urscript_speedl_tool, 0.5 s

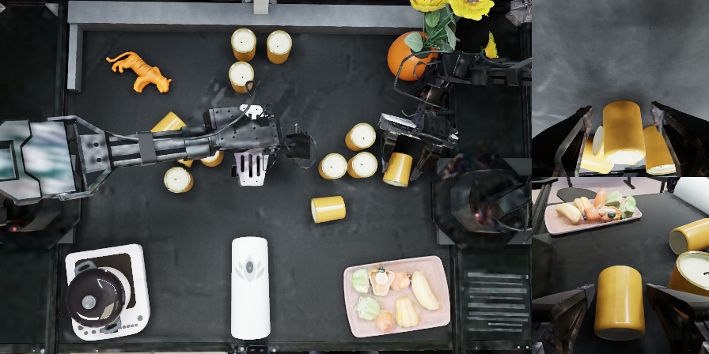R 303 818 69, -25 43 -87, -96 0 27, 54. L -38 812 109, -28 96 0, 1 0 -100, 54. Camera 856, 3 100 7, 100 -3 0

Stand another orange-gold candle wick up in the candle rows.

speedl(in_tool([0.011, -0.009, -0.014, -0.01, -0.42, 0.01]), a=5) # right
rq_move(0) # right
speedl(in_tool([-0.045, 0.005, 0.022, 0.00, 0.00, 0.00]), a=5) # left
rq_move(0) # left
